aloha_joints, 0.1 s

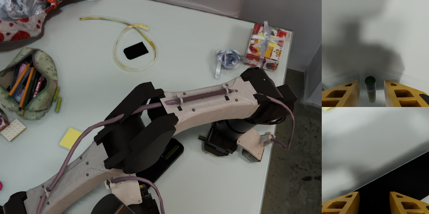R joints 74 60 7 4 27 25, 136 19 26, 60 43 -68, 61 -79 4, 31. L joints -48 147 129 -83 -11 45, 322 -132 16, 2 27 -96, -100 8 0, 24. Camera -76 -125 841, 47 15 -87, 30 -96 0
[-0.840, 2.566, 2.249, -1.447, -0.188, 0.787, 0.26, 1.285, 1.053, 0.124, 0.065, 0.479, 0.433, 0.33]

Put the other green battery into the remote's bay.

[-0.838, 2.557, 2.232, -1.435, -0.187, 0.786, 0.21, 1.277, 1.061, 0.132, 0.042, 0.451, 0.429, 0.32]
